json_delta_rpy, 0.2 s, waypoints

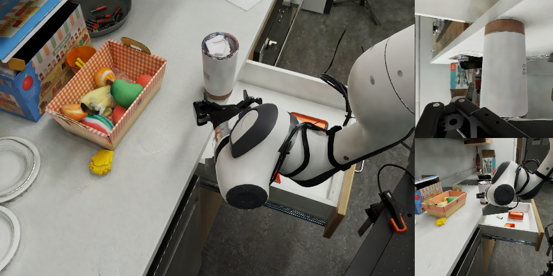R 626 -24 302, 63 -70 -35, 74 67 0, 88. Camera 274 493 1041, 35 -44 -83, -79 -62 0

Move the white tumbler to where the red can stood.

{"arm": {"position": {"x": 4.5, "y": 0.5, "z": -1.3}, "rotation": {"roll": -0.1, "pitch": -0.6, "yaw": -0.4}}}
